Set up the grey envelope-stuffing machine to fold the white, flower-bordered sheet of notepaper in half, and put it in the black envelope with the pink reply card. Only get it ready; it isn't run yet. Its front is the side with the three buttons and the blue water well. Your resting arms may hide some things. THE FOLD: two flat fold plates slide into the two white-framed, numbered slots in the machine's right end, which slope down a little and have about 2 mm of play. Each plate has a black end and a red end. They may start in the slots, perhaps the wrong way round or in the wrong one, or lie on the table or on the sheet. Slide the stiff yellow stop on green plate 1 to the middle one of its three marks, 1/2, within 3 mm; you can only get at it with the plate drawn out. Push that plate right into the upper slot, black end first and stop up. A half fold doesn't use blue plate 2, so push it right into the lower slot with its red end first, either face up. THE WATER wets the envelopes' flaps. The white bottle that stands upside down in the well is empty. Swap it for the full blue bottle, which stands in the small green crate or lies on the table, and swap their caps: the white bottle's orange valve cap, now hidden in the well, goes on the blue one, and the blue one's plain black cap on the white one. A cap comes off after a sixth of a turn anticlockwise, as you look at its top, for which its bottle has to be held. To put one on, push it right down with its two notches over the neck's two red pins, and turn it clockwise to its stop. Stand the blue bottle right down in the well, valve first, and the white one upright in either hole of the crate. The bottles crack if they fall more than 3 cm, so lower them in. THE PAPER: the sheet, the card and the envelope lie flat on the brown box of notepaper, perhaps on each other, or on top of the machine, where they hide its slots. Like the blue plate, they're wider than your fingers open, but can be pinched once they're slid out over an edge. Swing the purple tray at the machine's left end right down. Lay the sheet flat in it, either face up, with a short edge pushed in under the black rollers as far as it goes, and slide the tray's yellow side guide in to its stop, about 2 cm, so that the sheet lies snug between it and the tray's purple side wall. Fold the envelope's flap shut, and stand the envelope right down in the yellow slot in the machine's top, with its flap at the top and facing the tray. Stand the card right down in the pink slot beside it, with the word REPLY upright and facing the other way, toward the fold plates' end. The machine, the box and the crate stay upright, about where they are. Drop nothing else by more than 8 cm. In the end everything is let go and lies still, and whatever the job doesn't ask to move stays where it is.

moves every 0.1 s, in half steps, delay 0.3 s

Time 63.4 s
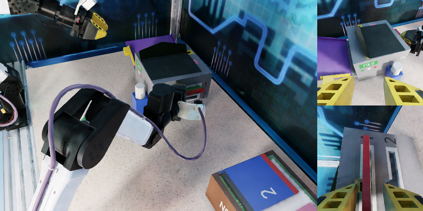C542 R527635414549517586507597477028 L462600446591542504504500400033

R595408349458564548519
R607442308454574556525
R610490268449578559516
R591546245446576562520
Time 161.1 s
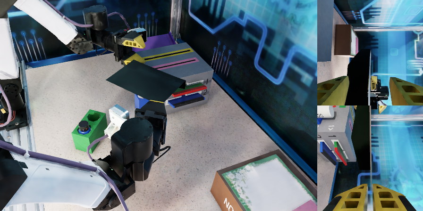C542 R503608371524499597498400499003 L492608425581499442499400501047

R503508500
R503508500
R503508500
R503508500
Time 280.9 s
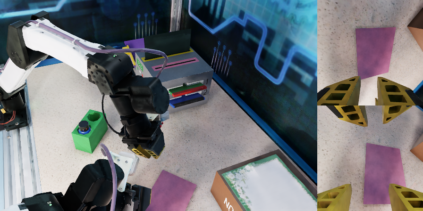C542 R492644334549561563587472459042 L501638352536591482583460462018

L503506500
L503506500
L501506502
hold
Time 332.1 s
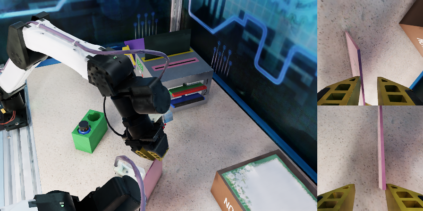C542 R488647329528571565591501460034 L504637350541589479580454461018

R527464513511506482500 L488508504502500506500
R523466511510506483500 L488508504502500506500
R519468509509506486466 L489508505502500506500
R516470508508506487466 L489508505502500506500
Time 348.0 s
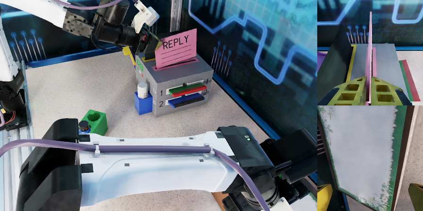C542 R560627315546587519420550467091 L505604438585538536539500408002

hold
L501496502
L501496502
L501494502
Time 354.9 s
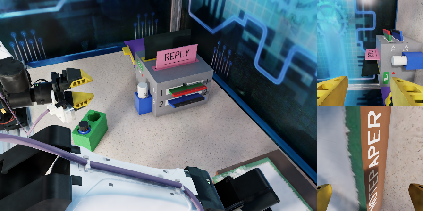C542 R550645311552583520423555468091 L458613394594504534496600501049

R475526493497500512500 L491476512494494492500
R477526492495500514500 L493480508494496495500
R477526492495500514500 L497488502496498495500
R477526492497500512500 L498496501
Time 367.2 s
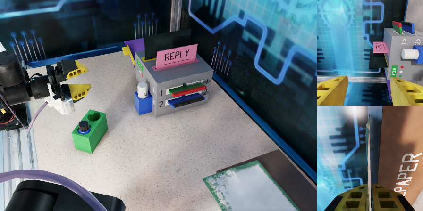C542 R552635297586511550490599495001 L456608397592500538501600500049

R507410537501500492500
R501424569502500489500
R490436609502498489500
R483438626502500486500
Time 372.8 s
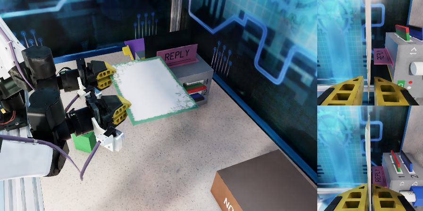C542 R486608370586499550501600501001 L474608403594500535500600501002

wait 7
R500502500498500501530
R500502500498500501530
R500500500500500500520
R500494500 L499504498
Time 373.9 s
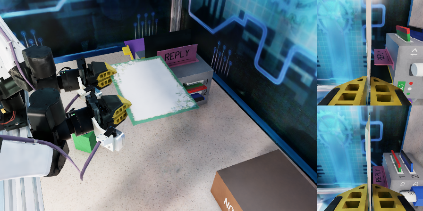C542 R486608370586500550501600500010 L474608403594499535500600501002

R500494500 L499506498
R500492500 L499506498
R475494486 L499506498
R452494471 L499506498
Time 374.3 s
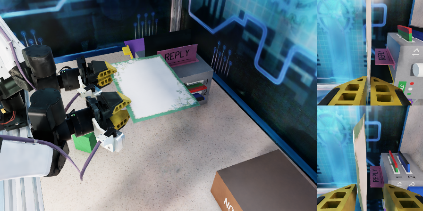C542 R486609370586501550500600498030 L474607404594499535501600500002

R432492458 L499506498
R433488450508506501500 L499504498
R464490457506512501500 L487490522
R489496468504514502500 L471476546505500504499
R506498478501514502500 L453458574508502504499
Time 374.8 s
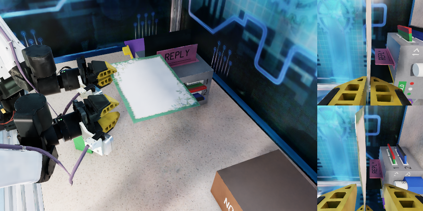C542 R476609367583500556501600498030 L474607404594499535501600500002

R505500484501512502500 L442448590511504505499
R503500488501508502500 L438460598515510511499
R502500489501508502500 L439482597522518516499
R501500492 L440504598528526524499
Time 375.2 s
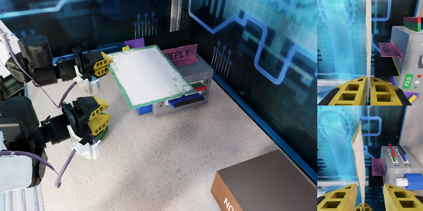C542 R474608365585500553501600500030 L468599415592496538505600499002

R501500494 L446516592530532528499
L447526581528538532499
L451534568526542533499
R493500528476490491500 L447538556522542531499
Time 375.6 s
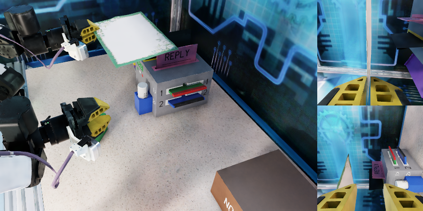C542 R475608363586500550500600500030 L456588439591490541507599508002

R487498557453480483500 L445528547522542523499
R479496593420464472500 L444520541523540518499
R471496620397452464500 L446516545525536514499
R467522624378440458506 L447512546527532510499
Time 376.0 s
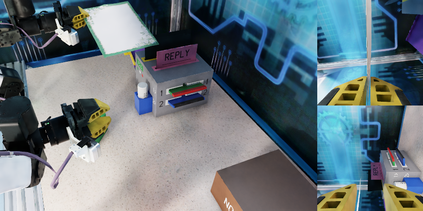C542 R474609364586502550502600492030 L443592462591498541494598518002

R465556615364434456506 L448502548532526506499
R462588597358426458506 L448498548534520505499
R457600581358420462500 L448496551535512504499
R454604556364414466505 L461496556535508504499
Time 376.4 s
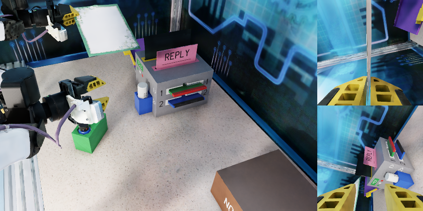C542 R470604381575515565524585453035 L431600477592505538486597521002

R450606537368408473500 L475494561536504506499
R445608510373402482500 L519490550532506504499
R441606491376398489500 L552486541527506503499
R436602463381392500500 L576484536523504501499
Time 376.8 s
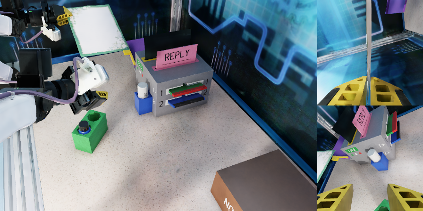C542 R465614392555547569558538428040 L424606490592505539484595526002

R429596440387388511500 L582486541519498499499
R431586426400396519500 L577492550516492498499
R434574424415406525500 L577494558513488498499
R452554441441434521500 L580494558512486499499
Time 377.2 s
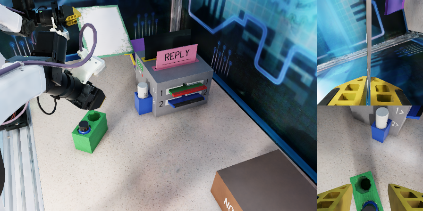C542 R457625390529581552588499452040 L434608494595503532486593533002

R467536462463458517500 L581496557510488497499
R481522481481478514500 L583498553509488498499
R490514500490488510500 L585504549508490497499
R496512508494492509500 L589506547506492498499
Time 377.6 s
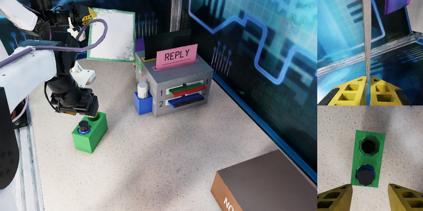C542 R450632381509596528599495486040 L446610501594503533485593535002

R498510511496494508500 L602508552506486498499
R497512510498496507500 L606512554507482500499
R496508505 L603516556507478500499
R497504502 L573516548508474501499
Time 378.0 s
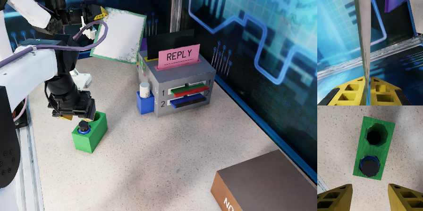C542 R449633380505597525600497491040 L457611507596501527489593536002

R500500500 L500500500500500500499
R500500500 L500500500500500500499
L488502491
L495492494
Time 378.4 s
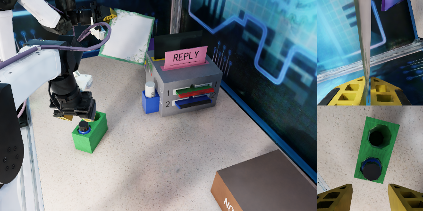C542 R449634381502597524600500493040 L464613509597502525489593535002

L495486496
L495486496
L496490498
L497496500500498500499
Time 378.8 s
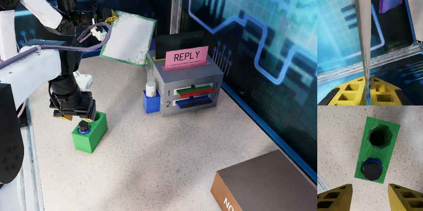C542 R449634381502597524600500493040 L463615508597503525488594533002

L498500501
hold
hold
hold
hold
hold
hold
hold
R500500500
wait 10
L491494492
L481490484
L473486477
L472480476
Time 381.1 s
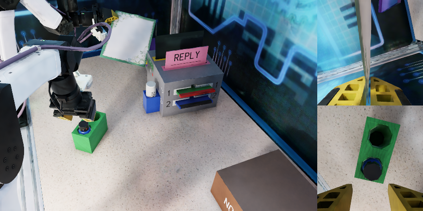C542 R449634381502597524600500492040 L463616508596504526488594532002

R504470502 L469482478
R510440503 L471486477
R517412517510488497500 L471490474498506501499
R524402529521478495500 L473490470498508501499
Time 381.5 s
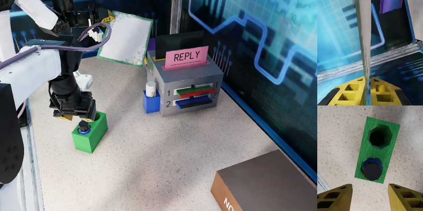C542 R449634381502597524600500492040 L459614505596503528488593533002

R531440542533460488500 L479476471486508498499
R527468554546444481500 L486464471474508495499
R527472574560432473500 L490452470461508491499
R527456594574428466500 L492450472453508490499
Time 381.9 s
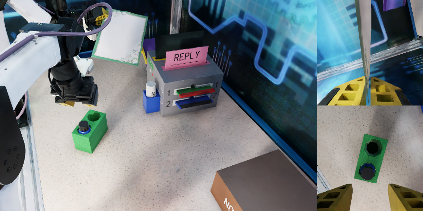C542 R453622385503595532600497497040 L454610502596501529489593535002

R531428614585426457500 L491452474446508490499
R533412620589428449500 L492450479445506489499
R535396616589432442500 L499456471450496489499
R535388608589436435500 L504464462459486491499
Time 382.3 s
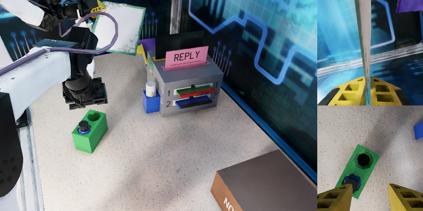C542 R459627391501586551596484524040 L452600498596498528495597524002

R535378598588440428500 L509482459468476494499
R535372591588444423500 L514510458472468498499
R536366583586450417500 L509534469473460500499
R534368577583454414500 L506538478475454503499
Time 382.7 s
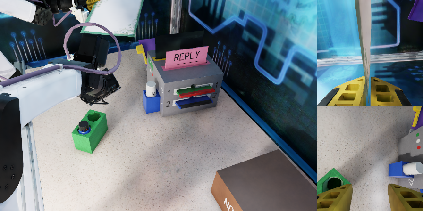C542 R465622404502565576579452539040 L452589491595494531502599512002

R534378570577460409500 L501532482480450503499
R533394565573466407500 L498526484482448503499
R530410558565472410500 L492526499485458503499
R527414550563476414500 L486526518486468505499
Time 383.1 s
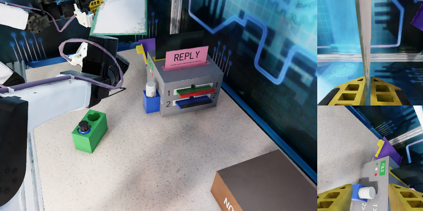C542 R473607414503534594547417529040 L456591481590495544503600506002

R513426535550482436500 L485526526489478505499
R502430523538486457500 L490522520489486505499
R493434515529490472500 L495520511491494504499
R493440510523492481500 L498518507491496504499
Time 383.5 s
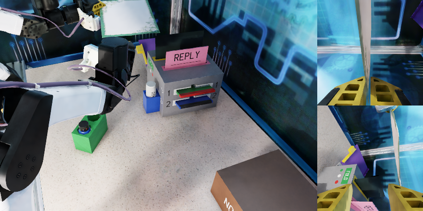C542 R479603421501513599512402513040 L456591479582496557502600504002

R494450509519494486500 L501514504492498503499
R494454509516494488500 L500508503
R497460510516496491500
R498474507511496495500
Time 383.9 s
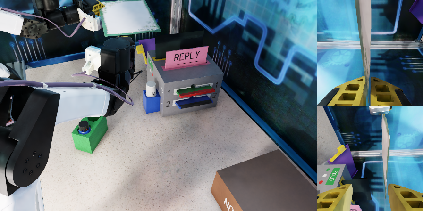C542 R478599422499507600504400507040 L455593480580499560501600501002

R499494506 L503494500
R500506503 L502494499
R501508502 L502492499
R503504500 L502492499
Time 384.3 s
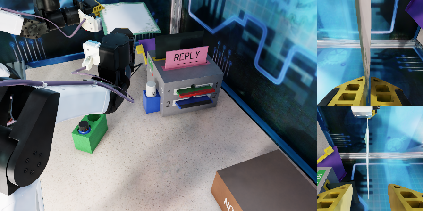C542 R478593423497499600499400499040 L455595480580501560500600499002

L502492499
L503492500
L502492499
R500502517 L502494499
R502502536 L502494499
R499506550497500502494 L502494499
R500514554492502503494 L501494502
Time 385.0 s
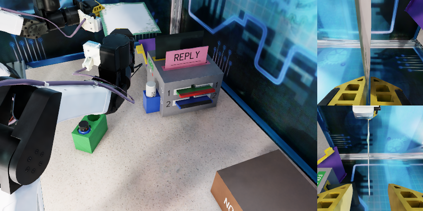C542 R478594423497499600499400499040 L455595480580501560500600499002

R493522555491502504491 L501494502
R489524555489502505495 L502494499
R491526539489502505500 L502494499
R497528522489504505500 L502496499
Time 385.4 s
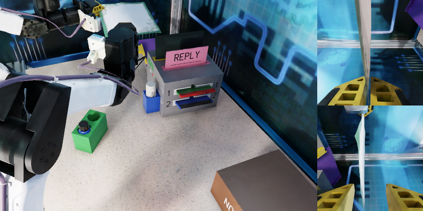C542 R479591432496496600498400496033 L455595480580501560500600499002

R500526507489506505500 L500496500
R501522504491506504500
R501520504491506504469
R501520504491506504469
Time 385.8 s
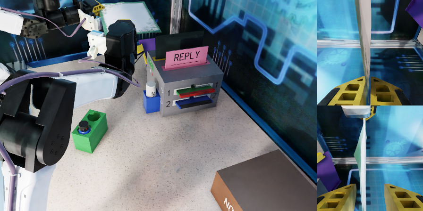C542 R478592436494498600499400497031 L455594480580501560500600499002

R500516503492504503488
R500508503
R498508501
R498508501
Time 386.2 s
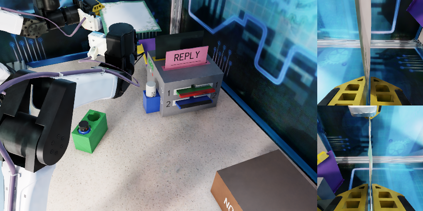C542 R478594436495500600500400500001 L455594480580500560500600500002

R498506501
R500506500
R500506500
R500506500
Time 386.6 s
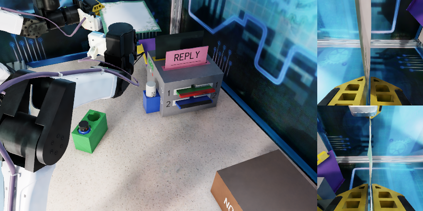C542 R478594436496500600500400500001 L455594480580500560500600500002

R500506500
R500506500
R502506499
R500506500
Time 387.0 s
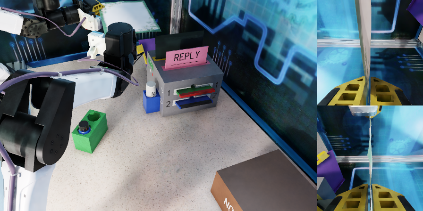C542 R478594436496501600500400501001 L455594481580500560500600500002

R500506500
R502504499
R500504500
R500504500
R500504500
R502504499
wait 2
L500500500502500499521
L500500500502500499521
L500500500502500499515
R499492498
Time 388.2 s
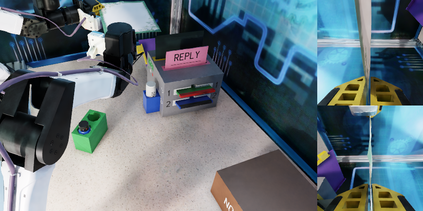C542 R478595437497501600500400501001 L455594481580500560500600500006

R499492498
R499492498
R499492498 L503500500500512500500
R499492498 L503502500501524502500
R499494498 L506502498501534502500
